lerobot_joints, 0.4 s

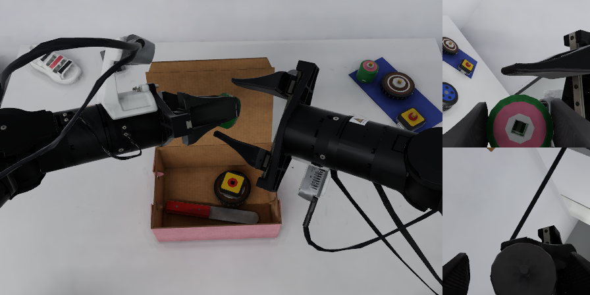R joints 33 72 -55 81 26 63, 273 -6 321, 49 83 -26, -81 33 -48, 58. L joints -23 73 -57 -87 43 48, 272 15 326, 38 -90 -22, -58 -42 70, 38. Camera 5 1 706, 49 2 -87, 1 -100 -2
{"right_j1.pos": 32.6, "right_j2.pos": 71.8, "right_j3.pos": -54.5, "right_j4.pos": 80.6, "right_j5.pos": 26.1, "right_j6.pos": 62.6, "right_grip.pos": 66, "left_j1.pos": -23.1, "left_j2.pos": 72.9, "left_j3.pos": -56.7, "left_j4.pos": -86.9, "left_j5.pos": 43.3, "left_j6.pos": 48.1, "left_grip.pos": 44}

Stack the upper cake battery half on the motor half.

{"right_j1.pos": 23.5, "right_j2.pos": 67.5, "right_j3.pos": -53.4, "right_j4.pos": 69.5, "right_j5.pos": 38.1, "right_j6.pos": 60.8, "right_grip.pos": 67, "left_j1.pos": -16.5, "left_j2.pos": 65.6, "left_j3.pos": -59.1, "left_j4.pos": -78.0, "left_j5.pos": 45.8, "left_j6.pos": 41.3, "left_grip.pos": 0}
